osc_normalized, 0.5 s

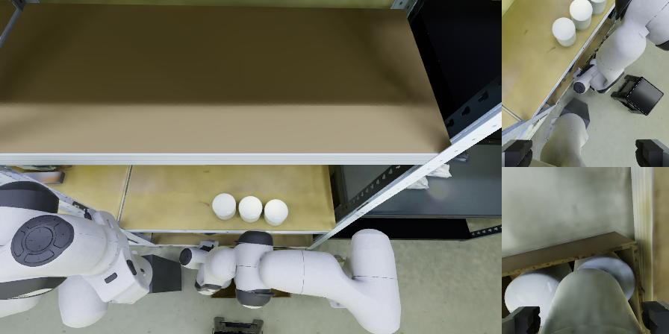R 80 117 -330, 0 -33 -94, 99 -15 5, 78. L 33 224 442, 2 -2 -100, -81 -59 0, 78. Camera -23 -48 1092, 41 0 -91, 2 -100 1

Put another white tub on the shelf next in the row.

[-0.007, -0.043, 0.002, 0.000, 0.000, 0.000, -1.00, 0.000, 0.000, 0.000, 0.000, 0.000, 0.000, -1.00]
